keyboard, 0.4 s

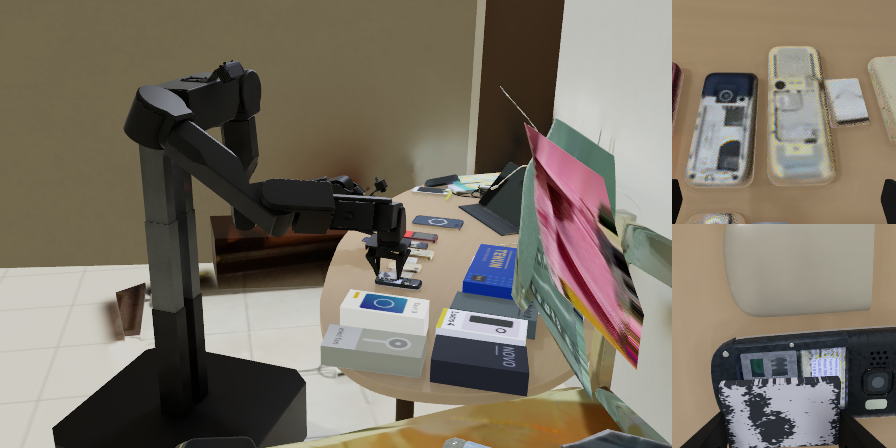R 132 755 1705, 3 99 11, 93 2 -37, 52. L 137 726 1953, 73 62 -30, -37 -2 -93, 99. Camera 790, 0 34 94, 100 0 0

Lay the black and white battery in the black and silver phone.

R> d1 f7 w1 x7
